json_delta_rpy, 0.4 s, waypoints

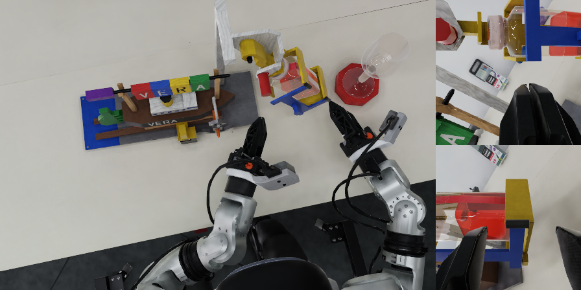R 310 -228 103, 95 24 -19, -4 -52 -85, 49. L 296 -67 162, 87 -48 -2, -30 -51 -81, 0. Camera 142 39 844, 19 -4 -98, -19 -98 0

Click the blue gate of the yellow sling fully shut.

{"right": {"position": {"x": -0.1, "y": -0.2, "z": -0.2}, "grip": 0.61}, "left": {"position": {"x": -2.1, "y": -24.1, "z": 3.7}, "rotation": {"roll": -0.1, "pitch": 0.1, "yaw": -0.4}}}
